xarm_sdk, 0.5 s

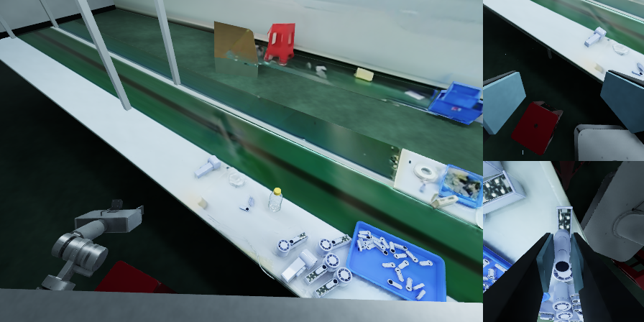R 140 -450 109, -1 0 -100, -40 92 0, 17. L 468 404 260, 72 1 -70, 4 -100 2, 82. Base. Camera 71 -1 962, 67 2 -74, 3 -100 0
right.set_servo_cartesian([139.5, -450.2, 109.2, 180.0, -0.3, -156.4])
right.set_gripper_position(176)
left.set_servo_cartesian([468.2, 404.2, 259.7, 178.1, -45.7, 3.6])
left.set_gripper_position(850)
base.move(0.0, 0.0, 0.0)

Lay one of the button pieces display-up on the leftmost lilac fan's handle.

right.set_servo_cartesian([135.7, -445.8, 56.7, 179.6, -0.4, -156.6])
right.set_gripper_position(121)
left.set_servo_cartesian([468.3, 404.0, 259.5, 178.1, -45.6, 3.6])
